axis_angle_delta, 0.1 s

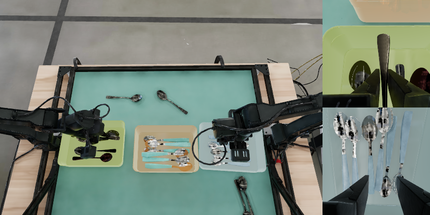R -15 -273 103, 1 0 -100, 100 -5 1, 29. L 8 226 79, 1 -59 -81, -100 -1 0, 8. Camera -290 -16 1016, 42 2 -91, 0 -100 -2

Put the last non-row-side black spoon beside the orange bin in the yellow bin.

right position: 0.0 0.0 0.0; rotation: -0.82 -0.10 0.57 0.1; gripper: 3.1
left position: 0.0 0.5 -4.0; rotation: -0.89 0.04 -0.45 0.3; gripper: 0.0
